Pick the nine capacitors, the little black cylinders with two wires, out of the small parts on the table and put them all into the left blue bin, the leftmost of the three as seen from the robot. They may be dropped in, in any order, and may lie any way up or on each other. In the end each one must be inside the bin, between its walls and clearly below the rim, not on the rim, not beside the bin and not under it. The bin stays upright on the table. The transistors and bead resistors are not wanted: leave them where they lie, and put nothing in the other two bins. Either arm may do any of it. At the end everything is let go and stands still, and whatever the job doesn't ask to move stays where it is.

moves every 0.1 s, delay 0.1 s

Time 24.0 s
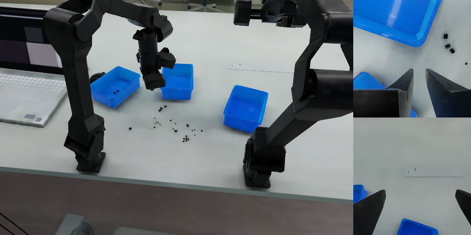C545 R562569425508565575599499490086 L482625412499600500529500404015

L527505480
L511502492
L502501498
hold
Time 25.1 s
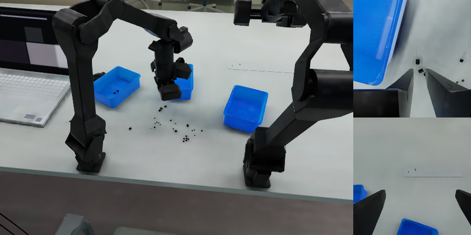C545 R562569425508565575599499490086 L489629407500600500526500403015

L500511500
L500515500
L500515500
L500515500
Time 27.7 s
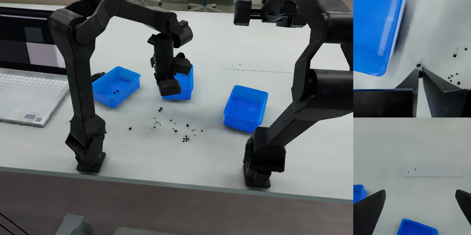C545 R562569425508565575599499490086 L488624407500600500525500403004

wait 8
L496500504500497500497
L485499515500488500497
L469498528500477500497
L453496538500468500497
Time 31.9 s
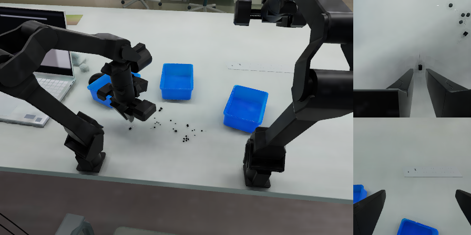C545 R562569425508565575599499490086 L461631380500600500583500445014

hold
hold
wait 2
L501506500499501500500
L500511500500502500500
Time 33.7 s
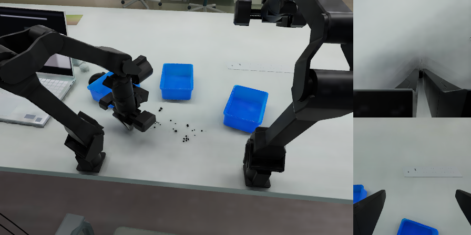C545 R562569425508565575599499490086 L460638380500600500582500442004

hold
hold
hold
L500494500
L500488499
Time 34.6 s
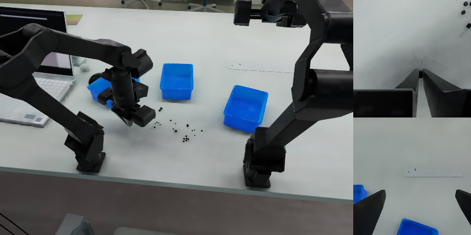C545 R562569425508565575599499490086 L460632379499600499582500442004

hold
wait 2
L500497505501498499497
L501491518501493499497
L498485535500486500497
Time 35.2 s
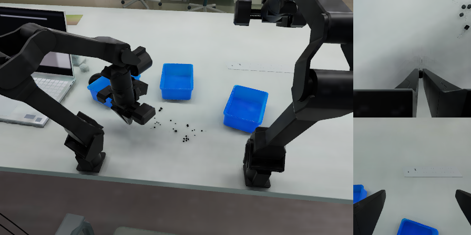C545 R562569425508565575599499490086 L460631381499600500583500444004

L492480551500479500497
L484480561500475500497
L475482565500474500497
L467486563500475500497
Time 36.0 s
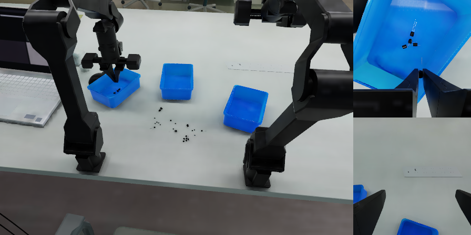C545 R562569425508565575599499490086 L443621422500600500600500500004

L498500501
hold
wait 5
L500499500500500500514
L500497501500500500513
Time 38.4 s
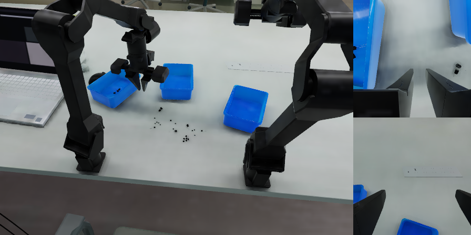C545 R562569425508565575599499490086 L471625412500600500594500466014

L535509468500516500500
L521505479500510500500
L508502492500504500500
L502501498
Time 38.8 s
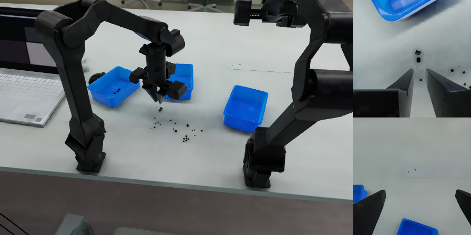C545 R562569425508565575599499490086 L483628401500600500586500449014

hold
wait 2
L499506499
L500512500
L500515500
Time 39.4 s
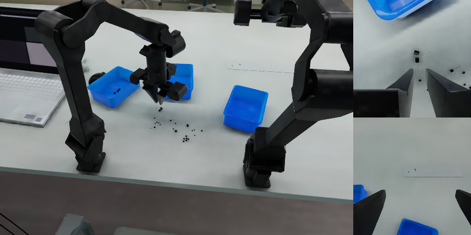C545 R562569425508565575599499490086 L483630401500600500586500449014

L500515500
L500515500
L500514501
L500511500
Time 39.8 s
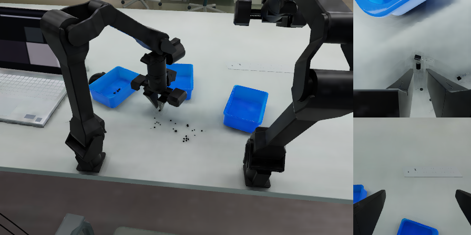C545 R562569425508565575599499490086 L483636401500600500586500449014

L500508500
L500505500
L500503500500501500486
L500501500500501500486
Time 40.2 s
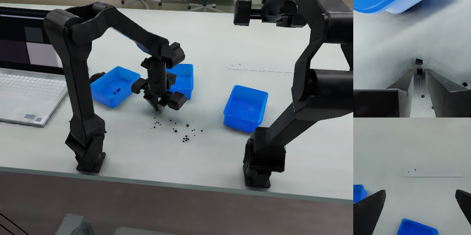C545 R562569425508565575599499490086 L483639401500600500586500449004

hold
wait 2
L500495499
L500489499
L500484500
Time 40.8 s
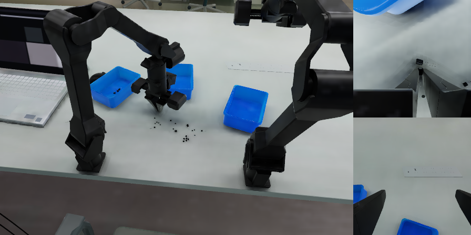C545 R562569425508565575599499490086 L483637401500600500586500448004

L500484500
L500484501
L501484500
L500484500
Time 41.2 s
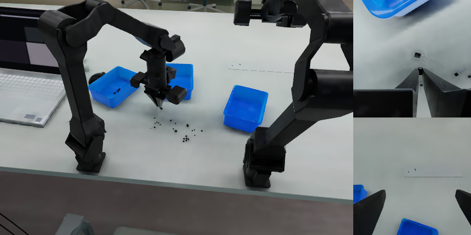C545 R562569425508565575599499490086 L483632401500600500586500448003

L500488500
L500494501
hold
hold
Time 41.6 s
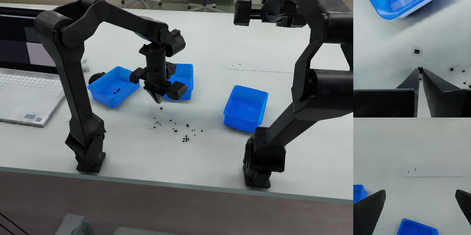C545 R562569425508565575599499490086 L483628401500600500586500448002

hold
L497499505500496500498
L489496515500485500498
L477493529500471500498
L465491540499458499498
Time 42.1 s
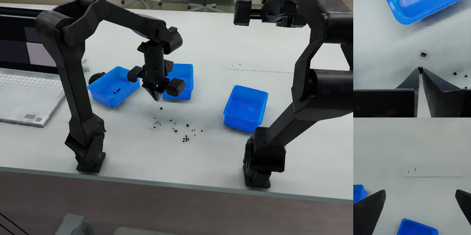C545 R562569425508565575599499490086 L480627405500600500592500460002

L453490545499451499498
L446489543500448499498
L442489538500449499498
L444490530500453499498
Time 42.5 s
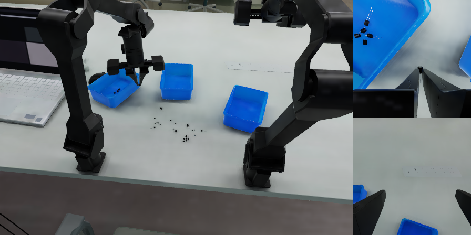C545 R562569425508565575599499490086 L459623423500600500594500535002

L453492521500463499498
L471496512500478500498
L488498505500491500498
L498500501
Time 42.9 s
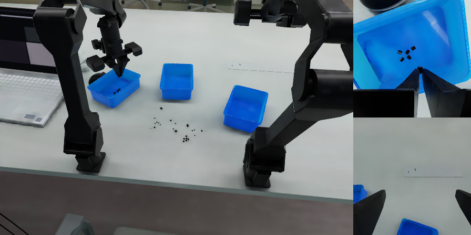C545 R562569425508565575599499490086 L446621429500600500575500566002

hold
hold
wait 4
L500498500500500500514
L501496500500501500514
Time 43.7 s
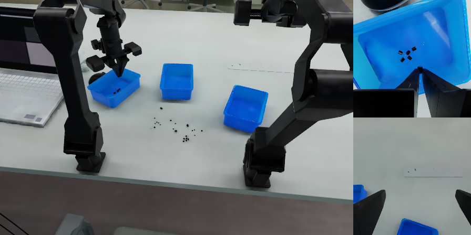C545 R562569425508565575599499490086 L446621429500600500575500566000

L500497500500500500515
L500498501
hold
hold
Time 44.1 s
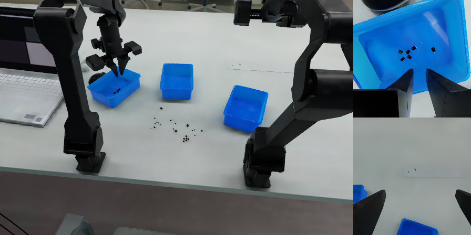C545 R562569425508565575599499490086 L446620429500600500576500566015

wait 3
L506501499
L520504495
L539508487500499499500
L553511479
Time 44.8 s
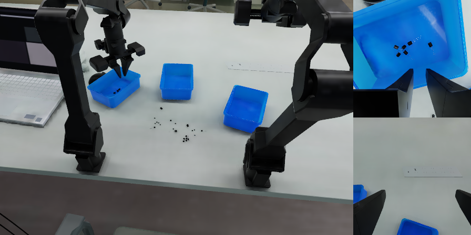C545 R562569425508565575599499490086 L451621427500600500575500566015

L559513470499497499500
L559514464500496499500
L554514460499497499500
L545512460499498500500
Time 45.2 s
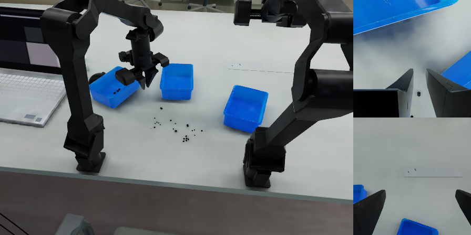C545 R562569425508565575599499490086 L474626415500600500573500569015

L533510467
L519506479500498499500
L507502492
L502500498
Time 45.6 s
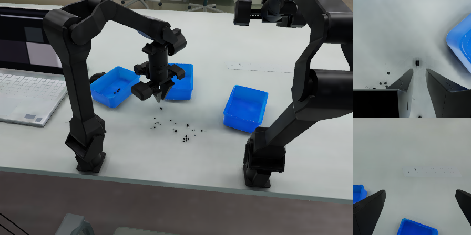C545 R562569425508565575599499490086 L485629404500600500571500571015

hold
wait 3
L500506500500501501500
L500512501500502501500
L501515501500503500500
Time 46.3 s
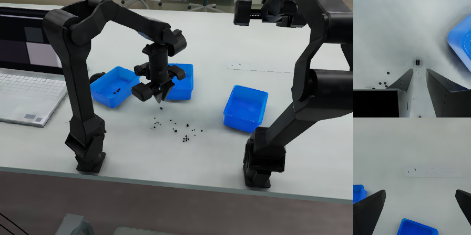C545 R562569425508565575599499490086 L485631404500600500572500570015

L501511501
L501511500
L500513500
L500511500
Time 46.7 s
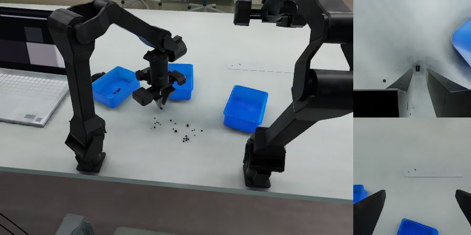C545 R562569425508565575599499490086 L485637404500600500573500568015

L500507500
L500505500
L500503500500500500485
L500501501501500500485
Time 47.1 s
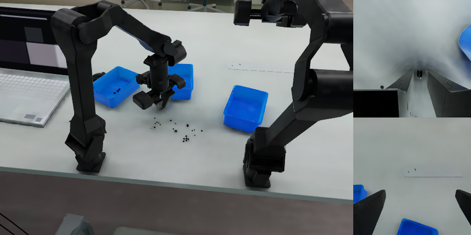C545 R562569425508565575599499490086 L485639404500600500573500568004

hold
hold
hold
hold
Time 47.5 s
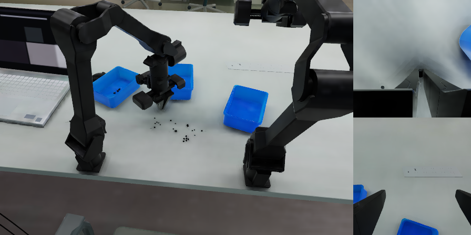C545 R562569425508565575599499490086 L485638404500600501573500568004

L500494500
L500488499
L501485500
L500484501
L500489500
L500489500
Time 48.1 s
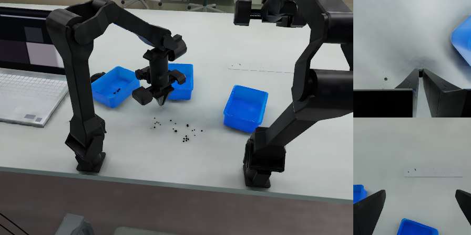C545 R562569425508565575599499490086 L485633404500600501573500568004

L500487499
L500484500
L500484500
L500489501
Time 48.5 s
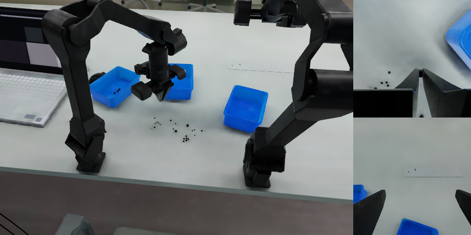C545 R562569425508565575599499490086 L485627404500600501573500568004

L500494501
hold
hold
hold
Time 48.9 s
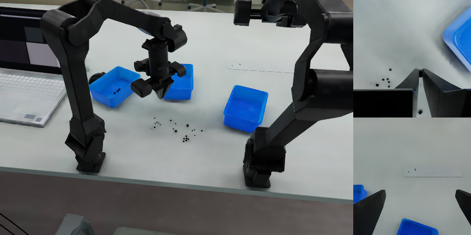C545 R562569425508565575599499490086 L485626404500600501573499568004

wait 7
L496500504500498500497
L485498516500493500497
L469496530500486500497
L453493540500480500497
L440493542499476500497
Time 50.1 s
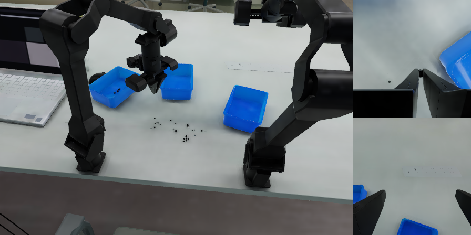C545 R562569425508565575599499490086 L474624415500600501560499580004

L431493539499474500497
L428493533500474500497
L432494524500477500497
L444495514500482500497
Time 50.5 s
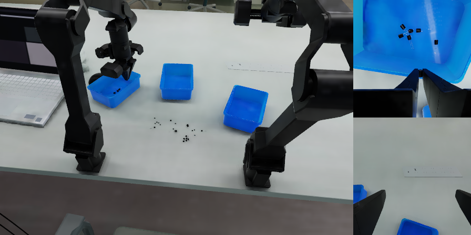C545 R562569425508565575599499490086 L447622428500600501528499596004

L465496507500489500497
L487499502500496500497
hold
hold
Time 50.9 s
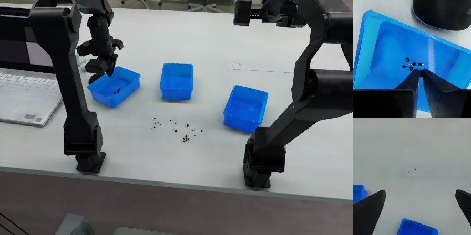C545 R562569425508565575599499490086 L438621429500600501519499598004

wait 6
L500499500500500500514
L500497500500500500513
L500497501500500500511
hold
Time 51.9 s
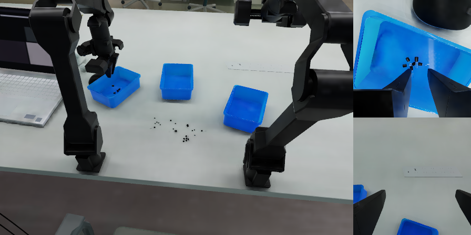C545 R562569425508565575599499490086 L438620429500600501519500598015

hold
hold
hold
L505501500500501500500
L516501498500506500500
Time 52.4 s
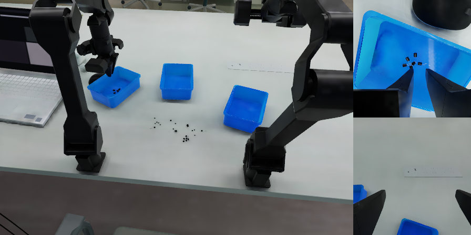C545 R562569425508565575599499490086 L438620430500600500519500598014

L531502496500512500500
L547502493500518500500
L559504488500522500500
L567505480500526500500
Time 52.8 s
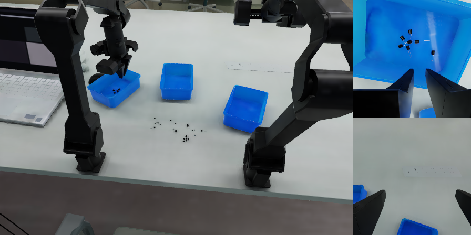C545 R562569425508565575599499490086 L455621427500600500541500591014

L571505471500528500500
L572505463500530500500
L568505456500531501500
L564505449500531500500
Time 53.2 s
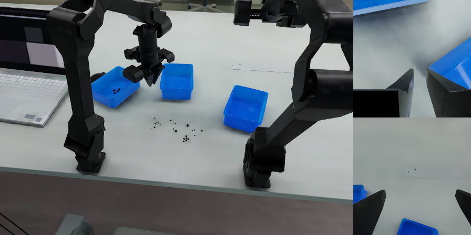C545 R562569425508565575599499490086 L483623414500600500574500567014

L556505446500530500500
L547504446500527500500
L537504449500524500500
L528503456500520500500
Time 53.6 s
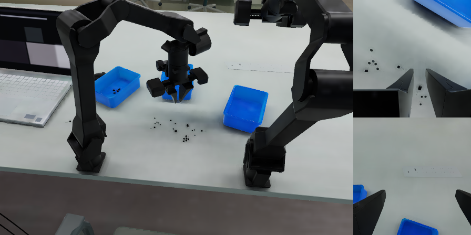C545 R562569425508565575599499490086 L501624395500600500593500538014

L519503466500515500500
L511501479500509500500
L503501492500504500500
hold
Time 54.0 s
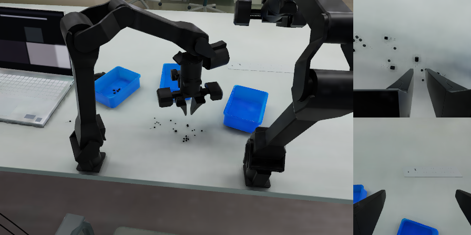C545 R562569425508565575599499490086 L508625383500600500598500520014

hold
hold
hold
L501506500
L501512500
